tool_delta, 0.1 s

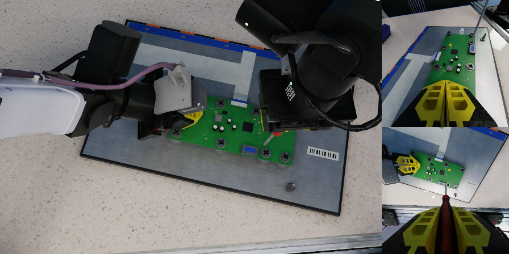R 133 532 223, -6 100 5, 100 5 8, 18. L 19 667 294, 83 55 7, 3 9 -100, 0. Camera 711, 2 93 37, 100 -2 0

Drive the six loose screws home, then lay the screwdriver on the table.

R499499488501502432482 L475516503495492492500
